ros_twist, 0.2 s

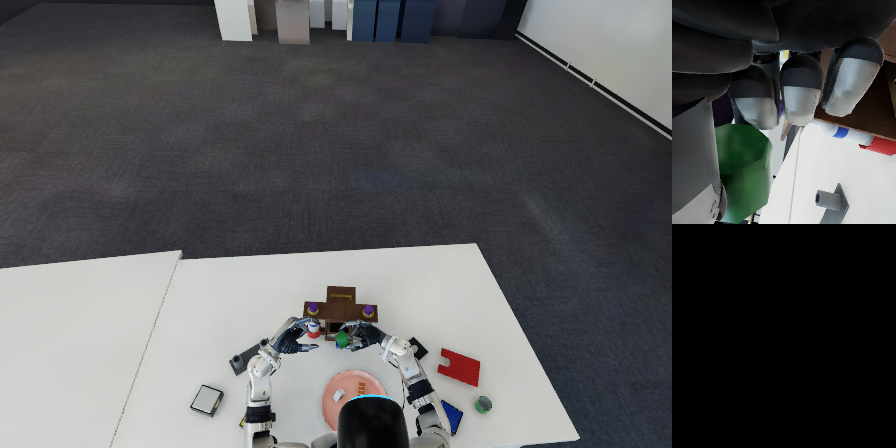R 318 10 181, -40 91 -13, -92 -40 5, 39, tips -14 -72 126, -15 -124 125, -1 -82 78, 13 -84 73, 29 -89 66. L 298 89 253, -11 -99 6, 88 -7 47, 46, tips 18 60 136, 17 120 134, 20 80 82, 32 83 74, 44 86 63. Camera -127 66 1125, 68 -3 -73, -1 -100 3

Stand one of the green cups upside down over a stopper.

right_twist: {linear: {x: 0.017, y: -0.032, z: 0.016}, angular: {x: -0.70, y: -0.43, z: 0.20}}
right_gripper: {position: 0.000}
right_thumb: {thumb_x: 0.000, thumb_y: 0.000, thumb_z: 0.000}
right_index: {index_x: 0.000, index_y: 0.000, index_z: 0.000}
right_middle: {middle_x: 0.000, middle_y: 0.000, middle_z: 0.000}
right_ring: {ring_x: 0.000, ring_y: 0.000, ring_z: 0.000}
right_little: {little_x: 0.000, little_y: 0.000, little_z: 0.000}
left_twist: {linear: {x: -0.001, y: 0.001, z: 0.007}, angular: {x: 0.00, y: 0.00, z: 0.01}}
left_gripper: {position: 0.051}
left_thumb: {thumb_x: 0.000, thumb_y: 0.000, thumb_z: 0.000}
left_index: {index_x: 0.000, index_y: 0.000, index_z: 0.000}
left_middle: {middle_x: 0.000, middle_y: 0.000, middle_z: 0.000}
left_ring: {ring_x: 0.000, ring_y: 0.000, ring_z: 0.000}
left_little: {little_x: 0.000, little_y: 0.000, little_z: 0.000}
